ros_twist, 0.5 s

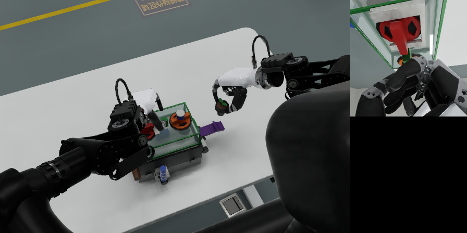R 447 -172 176, -14 65 -75, 98 20 -1, 36, tips -68 110 187, -75 170 205, -73 119 151, -92 124 140, -112 129 130. L 462 0 209, -11 -66 -74, 97 -22 6, 32, tips 49 112 185, 52 180 196, 53 126 143, 74 131 135, 94 134 126. Camera -26 173 968, 51 -22 -83, -39 -92 0

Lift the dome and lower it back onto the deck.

right_twist: {linear: {x: 0.000, y: 0.000, z: 0.000}, angular: {x: 0.00, y: 0.00, z: 0.00}}
right_gripper: {position: 0.000}
right_thumb: {thumb_x: 0.000, thumb_y: 0.000, thumb_z: 0.000}
right_index: {index_x: 0.000, index_y: 0.000, index_z: 0.000}
right_middle: {middle_x: 0.000, middle_y: 0.000, middle_z: 0.000}
right_ring: {ring_x: 0.000, ring_y: 0.000, ring_z: 0.000}
right_little: {little_x: 0.000, little_y: 0.000, little_z: 0.000}
left_twist: {linear: {x: 0.001, y: -0.001, z: -0.036}, angular: {x: 0.00, y: 0.00, z: 0.00}}
left_gripper: {position: 0.035}
left_thumb: {thumb_x: 0.000, thumb_y: 0.000, thumb_z: 0.000}
left_index: {index_x: 0.000, index_y: 0.000, index_z: 0.000}
left_middle: {middle_x: 0.000, middle_y: 0.000, middle_z: 0.000}
left_ring: {ring_x: 0.000, ring_y: 0.000, ring_z: 0.000}
left_little: {little_x: 0.000, little_y: 0.000, little_z: 0.000}
